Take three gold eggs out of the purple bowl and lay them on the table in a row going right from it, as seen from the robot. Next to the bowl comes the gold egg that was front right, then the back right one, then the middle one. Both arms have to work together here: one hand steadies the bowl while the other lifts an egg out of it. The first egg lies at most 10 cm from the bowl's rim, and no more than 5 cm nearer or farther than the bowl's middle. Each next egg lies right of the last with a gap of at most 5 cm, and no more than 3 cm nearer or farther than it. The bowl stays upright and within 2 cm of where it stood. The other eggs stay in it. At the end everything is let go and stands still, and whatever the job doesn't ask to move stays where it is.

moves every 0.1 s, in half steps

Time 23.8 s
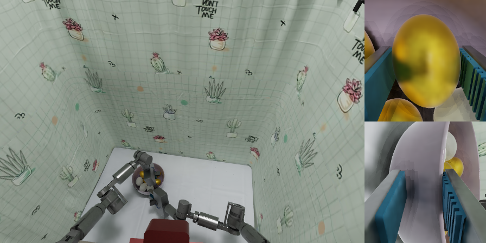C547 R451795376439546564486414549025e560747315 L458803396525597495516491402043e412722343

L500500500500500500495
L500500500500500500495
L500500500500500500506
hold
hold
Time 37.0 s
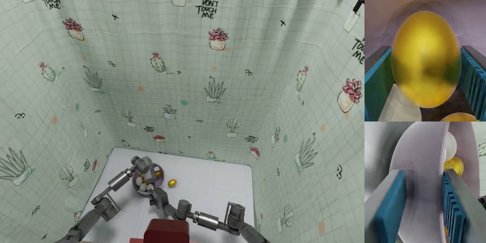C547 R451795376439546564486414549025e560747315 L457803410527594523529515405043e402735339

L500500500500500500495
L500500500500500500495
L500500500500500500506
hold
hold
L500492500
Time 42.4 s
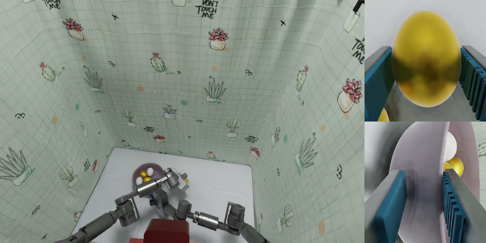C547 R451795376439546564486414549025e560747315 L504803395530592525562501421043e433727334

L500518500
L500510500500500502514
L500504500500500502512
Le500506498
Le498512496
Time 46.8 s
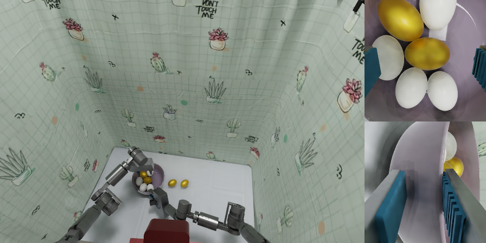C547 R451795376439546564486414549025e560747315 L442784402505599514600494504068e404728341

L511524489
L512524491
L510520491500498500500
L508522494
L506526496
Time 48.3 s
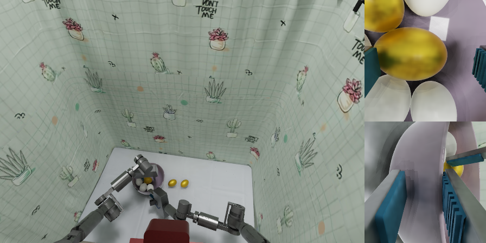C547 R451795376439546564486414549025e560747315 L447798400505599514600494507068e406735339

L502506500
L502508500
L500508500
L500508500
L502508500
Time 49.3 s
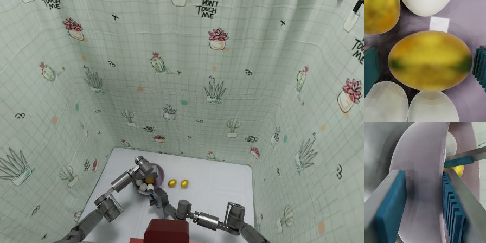C547 R451795376439546564486414549025e560747315 L447801400505599514600494507069e406735339

L502504500
L502504500
L500504500
L500504500
L500504500
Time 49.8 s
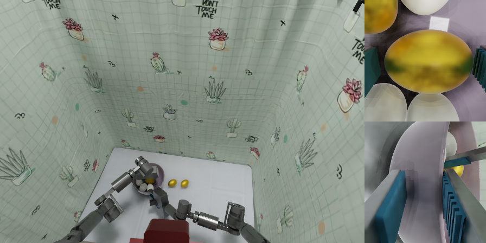C547 R451795376439546564486414549025e560747315 L447802400505599514600494507069e406735338

L500504500
L500506500e492494504
L500506500e492494504
hold
L500500502500500500495
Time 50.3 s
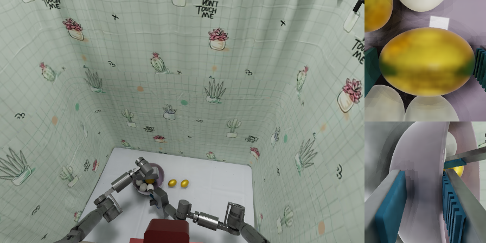C547 R451795376439546564486414549025e560747315 L447803399505599514600494506068e405735339

L500500500500500500495
L500500500502500500491
L500500500500500500491
L500500500500500500491
L500500500500500500495
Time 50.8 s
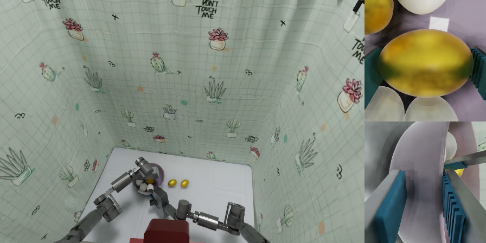C547 R451795376439546564486414549025e560747315 L448803400505599514600494506061e405735339

L500500500500500500495
L500500500500500500495
L500500500500500500506
hold
hold
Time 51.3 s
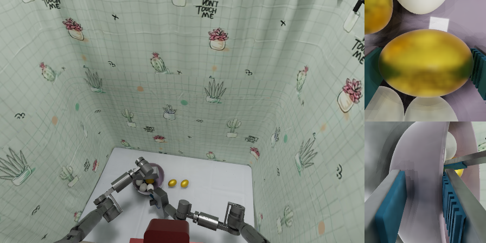C547 R451795376439546564486414549025e560747315 L448803400505599514600494506061e405735339

L500492500
L500484500
L498478500
L498474500
L498470500
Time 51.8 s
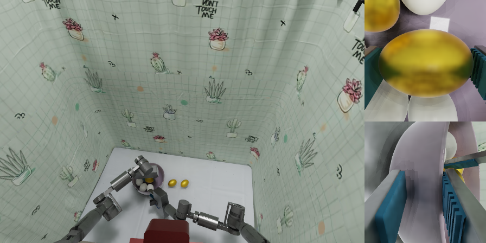C547 R451795376439546564486414549025e560747315 L447798399504599514600495506061e405733339

L498470500
L498472502
L498472502
L500474500
L500474500
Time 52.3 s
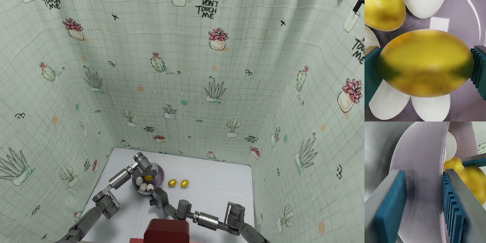C547 R451795376439546564486414549025e560747315 L447791399504599514600495506061e404730341

L498474500
L498472500
L498470500
L498470500
L498472500
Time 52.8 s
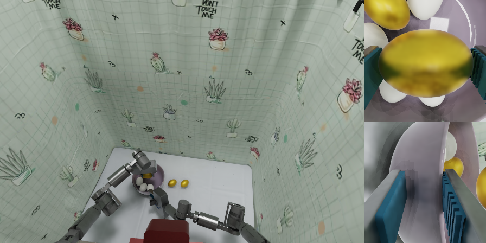C547 R451795376439546564486414549025e560747315 L446784399504599514600495506061e404727342

L498476502
L500476502
L500472500
L498470500
L498470500
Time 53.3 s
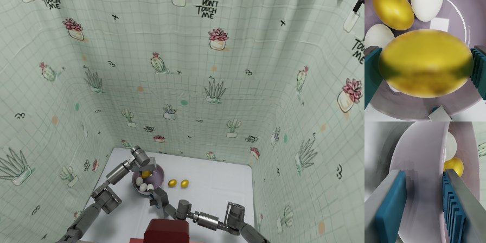C547 R451795376439546564486414549025e560747315 L446777399504599514600495506061e404724343

L498470500
L498472500
L500476500
L500488500
L500496500
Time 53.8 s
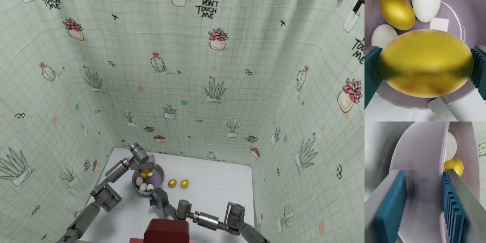C547 R451795376439546564486414549025e560747315 L445772399504599514600495506061e404721344

hold
hold
R500500502500500500526
R500500500500500500526
R500500500500500500509
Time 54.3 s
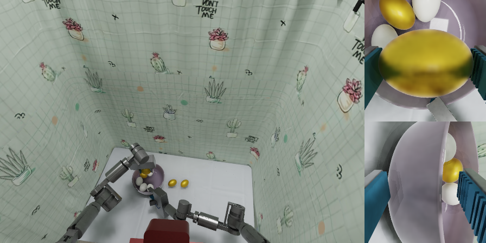C547 R451795376439546564485414548050e561747315 L445772399504599514600495506061e404721344

hold
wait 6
R493490486508490498500e508500502
R475474449529466490500e525496511
R464466396549440485500e543488521
R473478355555426481500e554482525
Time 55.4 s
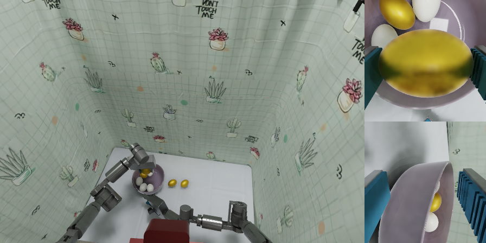C547 R446790360423537552467407517050e566746317 L445772399504599514600495506061e404721344

R493498348549432481500e551482523
R504508392531454488500e533486514
R505506456512482495500e514494505
R504502494
R500500500
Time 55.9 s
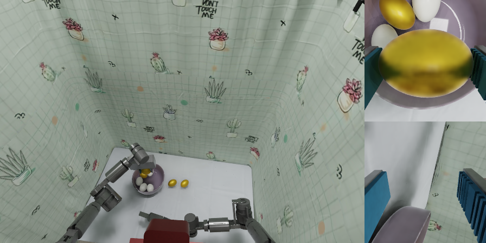C547 R445790342413534536460409490050e573743320 L445772399504599514600495506061e405721344

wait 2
L508504502502502500500e504500500
L530512506504512498500e512504499
L559524511508524496500e522508497
L587534513512534493500e530512494
L609540512516544491500e536516492
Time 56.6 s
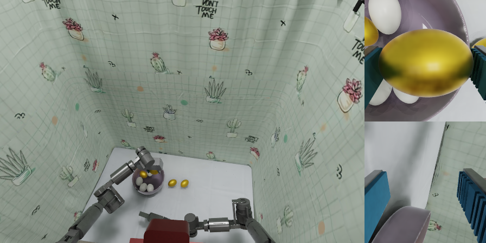C547 R445790342413534536460409490050e573743320 L460777402512597520598491485061e409723343

L627542507519550489500e539518490
L640542500521554487500e543520487
L648536493525556486500e547518483
L649528485527554486500e547518483
L645520477527552486500e547514481
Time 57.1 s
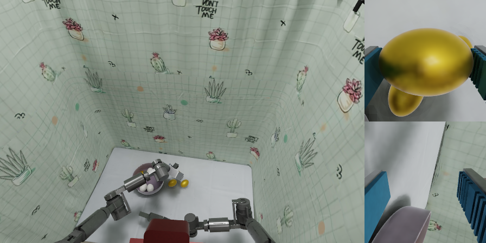C547 R445790342413534536460409490050e573743320 L498786401536589529577489437061e420727339

L635512474527550488500e545512481
L619506471525544488500e539510482
L600500470523536489500e531508484
L573498476518526493500e521506489
L541500486510514495500e516502493
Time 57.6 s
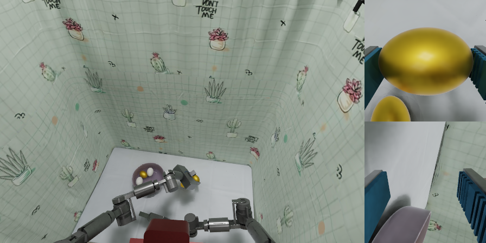C547 R445790342413534536460409490050e573743320 L523787394553579531552499414061e428729336

L516500495504504498500e506502498
hold
hold
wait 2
L502512500
L502524500
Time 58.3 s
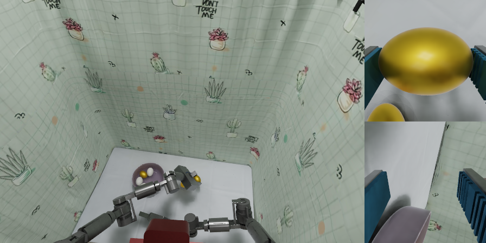C547 R445790342413534536460409490050e573743320 L525788394554578532551500414061e429730335

L500528498
L500528498e513526481
L500530500e515526479
L502520498
L502518500
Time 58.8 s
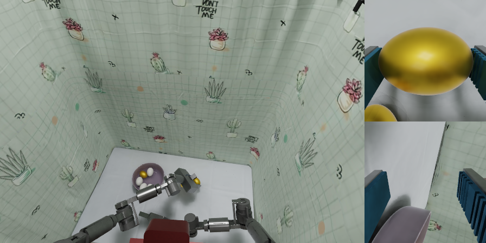C547 R445790342413534536460409490050e573743320 L525795394554578532551500414061e431735332

L502524500
L500528498
L500528498
L500530500500502500500
L500520500
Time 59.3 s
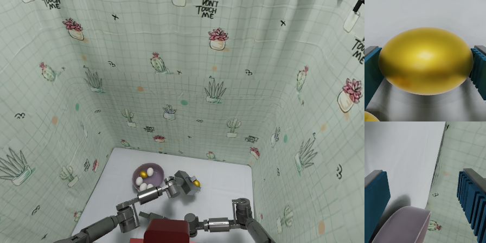C547 R445790342413534536460409490050e573743320 L524802394554578531551500414061e433735331

L500512500
L500516500
L500512500500500500514
L500502500500500500509
hold
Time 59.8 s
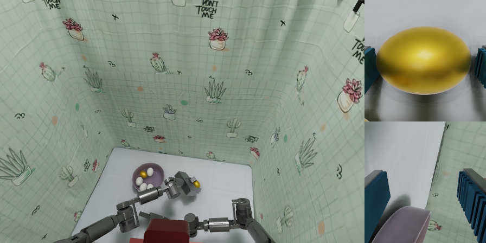C547 R445790342413534536460409490050e573743320 L525805394554578531550500414071e433735331

hold
hold
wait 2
L500488500
L500476500
L500472502
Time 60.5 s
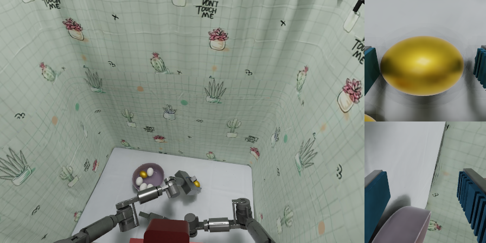C547 R445790342413534536460409490050e573743320 L525801393554578531550500413070e432734331

L500472502
L500472500e504506494
L500484500e505512490
L500486500
L500476500
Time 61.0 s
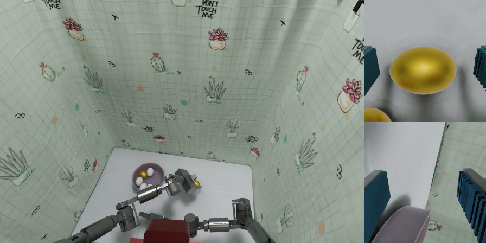C547 R445790342413534536460409490050e573743320 L525795393554578531550500413070e432735331

L500470500
L498472500
L498482500
L500494500
hold
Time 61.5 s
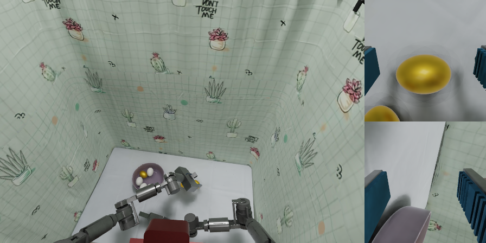C547 R445790342413534536460409490050e573743320 L525791393554578531550500413070e431733333

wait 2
L496492502498498500500e498494504
L486470507494492500500e493488510
L473440512492486500500e483478517
L459414512490480499500e473470526
L444396509488474501500e468462528
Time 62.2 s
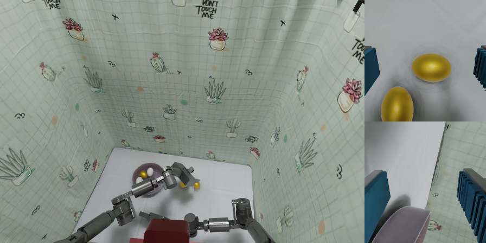C547 R445790342413534536460409490050e573743320 L518776395550580532561493421070e427728336

L432384504488472503500e468454530
L424380496490472503500e464450528
L419384491492472502500e463450526
L419394487496474504500e467452522
L427410486498476504500e471456516
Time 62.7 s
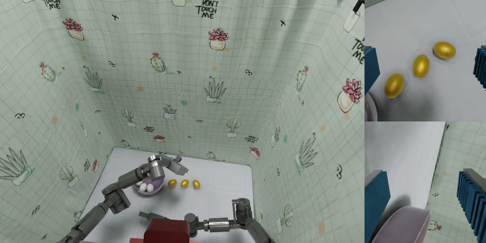C547 R445790342413534536460409490050e573743320 L498747393539584537579489440070e418717343

L441434487500482504500e479466511
L463460492500490502500e486480507
L486484497e496492502
hold
hold
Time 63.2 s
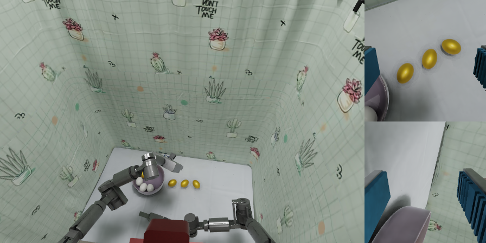C547 R445790342413534536460409490050e573743320 L492740391536585539583490445070e416713344

hold
hold
hold
hold
hold
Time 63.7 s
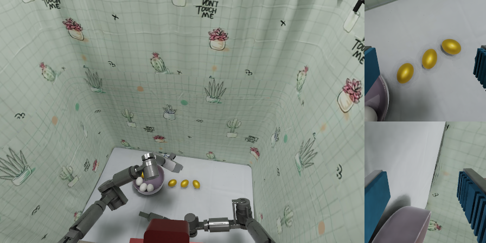C547 R445790342413534536460409490050e573743320 L492740391536585539583490445070e416713344

hold
hold
hold
hold
hold
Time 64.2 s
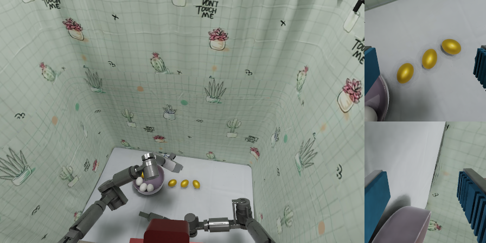C547 R445790342413534536460409490050e573743320 L492740391536585539583490445070e416713344

done
